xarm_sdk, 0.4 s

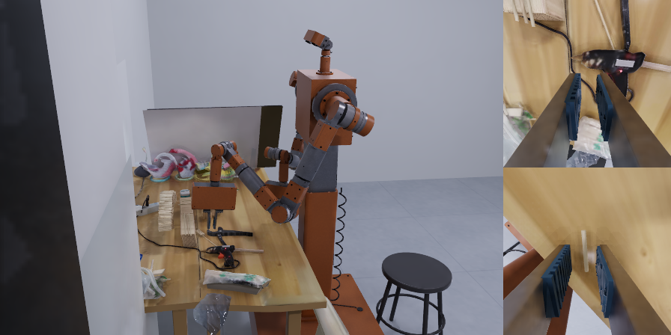R 165 42 24, 1 0 -100, 86 -51 1, 21. L 469 268 128, 10 1 -99, -99 -7 -10, 13. Camera 475 1776 901, -10 -93 -34, -99 10 0
right.set_servo_cartesian([165.3, 41.9, 23.5, 179.4, -0.2, 59.7])
right.set_gripper_position(203)
left.set_servo_cartesian([468.8, 268.0, 127.5, -174.2, 0.1, -85.9])
left.set_gripper_position(123)

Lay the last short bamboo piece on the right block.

right.set_servo_cartesian([164.9, 41.1, 17.7, 179.9, 0.1, 58.8])
right.set_gripper_position(206)
left.set_servo_cartesian([468.9, 268.0, 127.6, -174.2, 0.1, -85.9])
left.set_gripper_position(120)
